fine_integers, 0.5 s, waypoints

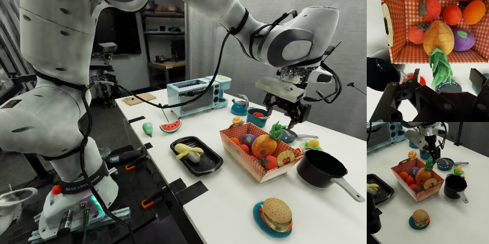R 648 -225 183, 10 9 -99, 14 98 10, 88. Camera 86 -451 473, 46 74 -49, 84 -54 -4
64806,-22537,18258,2248,30401,1441,8822

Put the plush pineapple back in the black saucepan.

64386,-22521,20135,2250,30558,1511,8841
